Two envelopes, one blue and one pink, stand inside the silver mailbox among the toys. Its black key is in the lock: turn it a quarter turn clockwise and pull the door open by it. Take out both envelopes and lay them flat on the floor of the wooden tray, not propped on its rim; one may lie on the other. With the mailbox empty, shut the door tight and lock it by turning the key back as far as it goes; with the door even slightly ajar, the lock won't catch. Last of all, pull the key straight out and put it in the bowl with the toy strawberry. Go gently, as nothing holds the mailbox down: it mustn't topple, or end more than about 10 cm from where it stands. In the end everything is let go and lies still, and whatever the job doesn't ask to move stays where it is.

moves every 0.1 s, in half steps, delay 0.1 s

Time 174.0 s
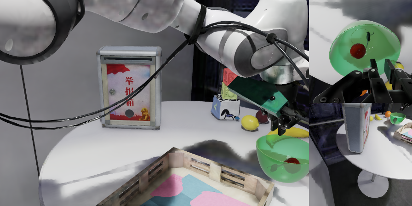C522 R580586414522593529450486586019e457505346

hold
hold
hold
hold
hold
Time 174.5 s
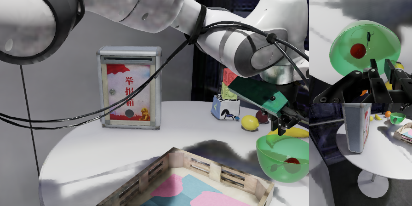C522 R580586414522593529450486585019e457505346

hold
hold
hold
hold
hold
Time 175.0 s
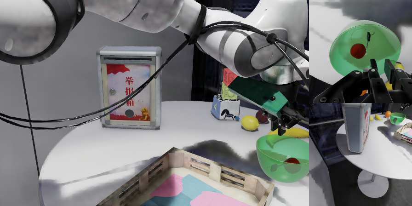C522 R580586414522593529450486585019e457505346

hold
hold
